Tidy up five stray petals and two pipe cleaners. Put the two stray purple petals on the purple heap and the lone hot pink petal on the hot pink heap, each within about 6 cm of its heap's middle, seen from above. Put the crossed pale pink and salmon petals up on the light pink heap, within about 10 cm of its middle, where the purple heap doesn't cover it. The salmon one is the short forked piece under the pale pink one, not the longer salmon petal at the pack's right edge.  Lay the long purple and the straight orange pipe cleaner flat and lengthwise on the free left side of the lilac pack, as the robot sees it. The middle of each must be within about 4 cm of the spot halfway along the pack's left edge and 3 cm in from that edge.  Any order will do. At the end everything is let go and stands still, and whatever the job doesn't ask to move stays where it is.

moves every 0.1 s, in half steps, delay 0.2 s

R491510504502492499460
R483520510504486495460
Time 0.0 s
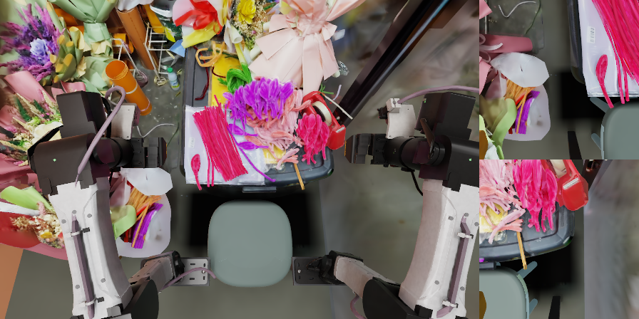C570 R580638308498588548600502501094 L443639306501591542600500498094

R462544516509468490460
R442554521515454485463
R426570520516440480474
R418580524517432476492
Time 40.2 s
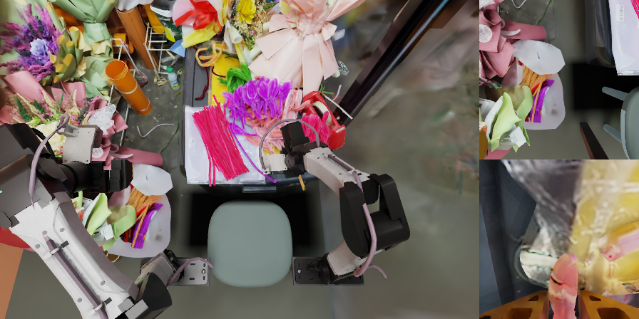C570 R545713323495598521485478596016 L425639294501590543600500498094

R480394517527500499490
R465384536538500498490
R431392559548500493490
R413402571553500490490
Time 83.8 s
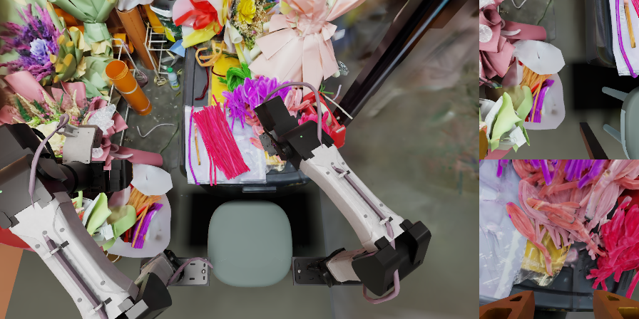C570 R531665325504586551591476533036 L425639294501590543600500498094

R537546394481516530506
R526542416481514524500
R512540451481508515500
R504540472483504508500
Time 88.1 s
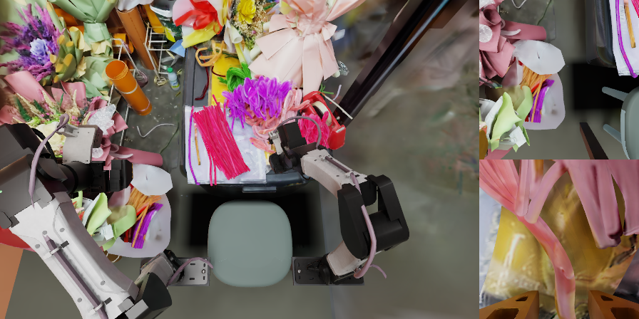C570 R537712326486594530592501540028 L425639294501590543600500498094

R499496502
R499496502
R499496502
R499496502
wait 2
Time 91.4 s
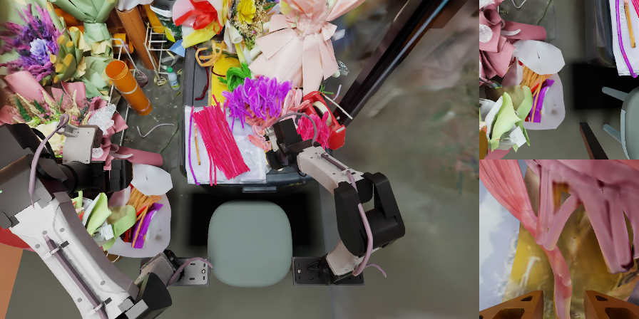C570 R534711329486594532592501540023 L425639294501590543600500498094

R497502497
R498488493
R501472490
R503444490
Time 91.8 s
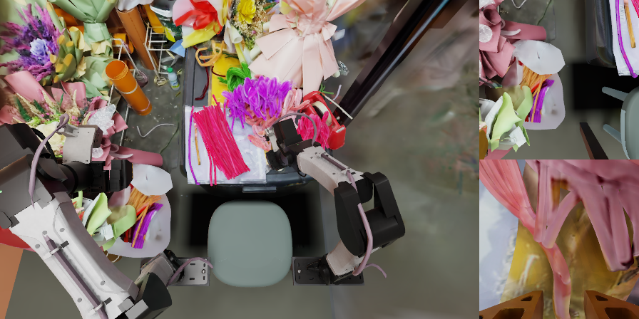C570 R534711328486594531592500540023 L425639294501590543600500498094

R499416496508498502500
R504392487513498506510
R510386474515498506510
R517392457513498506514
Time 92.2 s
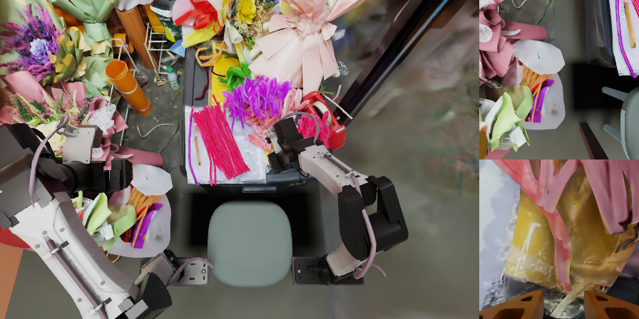C570 R536707324488596526592501540025 L425639294501590543600500498094

R519400449511498505510
R516422452507498504510
R513440460508498502505
R509466477
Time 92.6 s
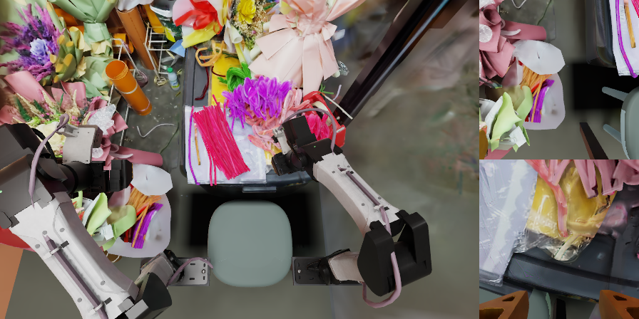C570 R538690317487595529592500540043 L425639294501590543600500498094

R504478487
R503488490
R503492490
R502490492
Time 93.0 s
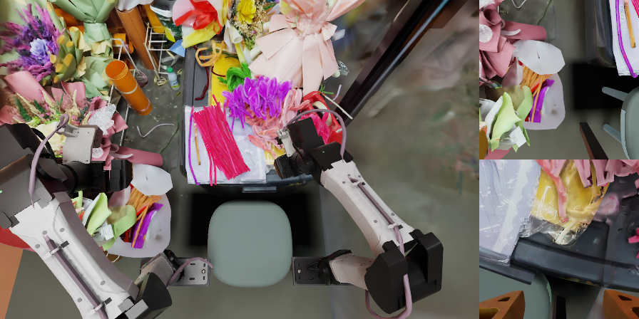C570 R539686314486594531592500540046 L425639294501590543600500498094

R500490492
R500494492
R502500492
R502506492
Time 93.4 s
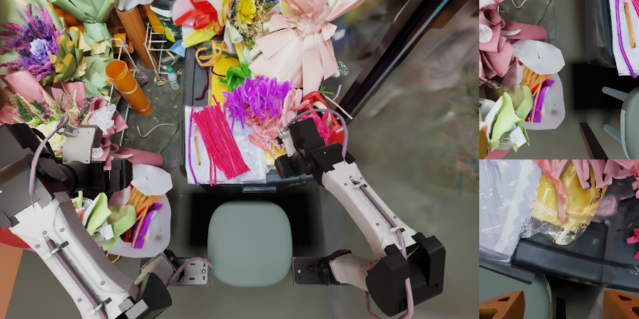C570 R539684314486594532592500540046 L425639294501590543600500498094

R502508492
R502506494
R501504498
hold
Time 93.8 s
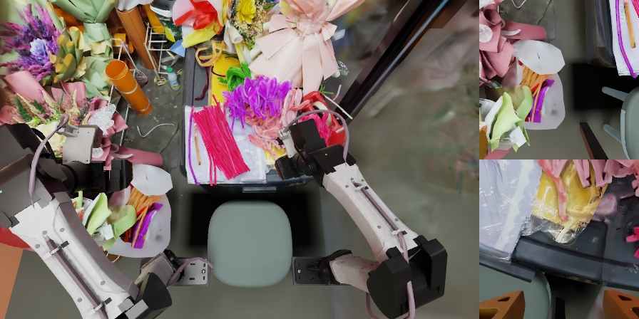C570 R540684314486594532591500541046 L425639294501590543600500498094

hold
hold
hold
hold
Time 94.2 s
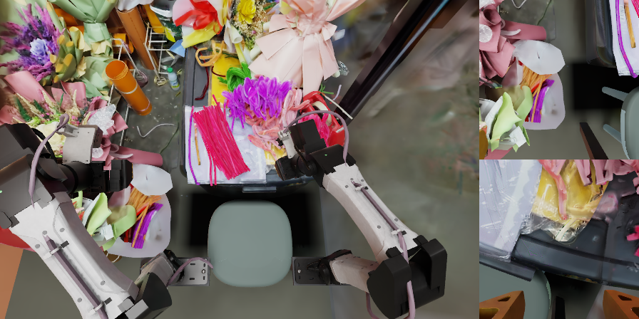C570 R540685313486594532591500541046 L425639294501590543600500498094

hold
hold
hold
hold
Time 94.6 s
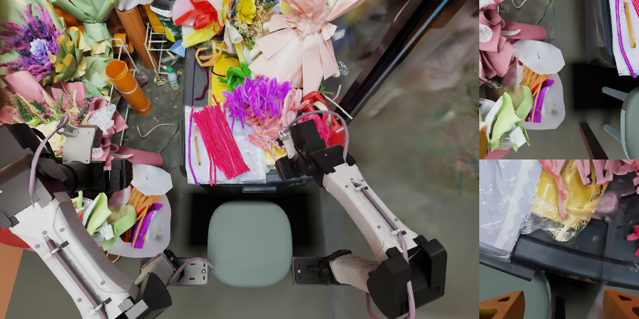C570 R540685313486594532591500541046 L425639294501590543600500498094

hold
hold
hold
hold
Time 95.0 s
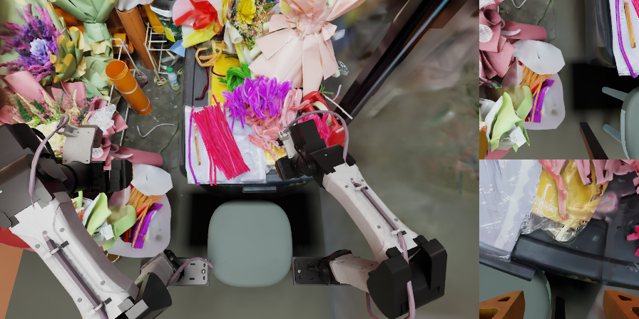C570 R540685313486594532591500541046 L425639294501590543600500498094

done
